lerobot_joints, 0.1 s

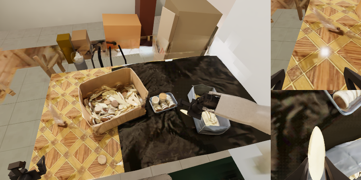R joints -24 -68 60 106 -24 -53 23, 450 -341 150, 19 4 -98, 83 -54 14, 24. L joints -34 13 28 -98 17 9 20, 355 536 113, 88 9 -47, 9 -100 -1, 89. Torso joints -276. Base. Head -11 55. Camera 168 47 887, 56 -11 -82, -18 -98 1
{"right_j1.pos": -24.4, "right_j2.pos": -67.9, "right_j3.pos": 59.6, "right_j4.pos": 106.2, "right_j5.pos": -24.3, "right_j6.pos": -53.3, "right_j7.pos": 22.8, "right_grip.pos": 26, "left_j1.pos": -34.2, "left_j2.pos": 13.4, "left_j3.pos": 27.9, "left_j4.pos": -97.5, "left_j5.pos": 16.7, "left_j6.pos": 8.7, "left_j7.pos": 20.0, "left_grip.pos": 99, "t1.pos": -276.0, "forward.pos": 0.0, "left.pos": 0.0, "turn_left.pos": 0.0, "pan.pos": -10.7, "tilt.pos": 54.5}

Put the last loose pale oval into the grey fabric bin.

{"right_j1.pos": -24.9, "right_j2.pos": -70.6, "right_j3.pos": 60.8, "right_j4.pos": 106.4, "right_j5.pos": -36.5, "right_j6.pos": -54.7, "right_j7.pos": 15.6, "right_grip.pos": 0, "left_j1.pos": -34.2, "left_j2.pos": 13.4, "left_j3.pos": 27.9, "left_j4.pos": -97.5, "left_j5.pos": 16.7, "left_j6.pos": 8.7, "left_j7.pos": 20.0, "left_grip.pos": 99, "t1.pos": -276.0, "forward.pos": -0.1, "left.pos": -0.1, "turn_left.pos": 0.0, "pan.pos": -10.7, "tilt.pos": 54.5}
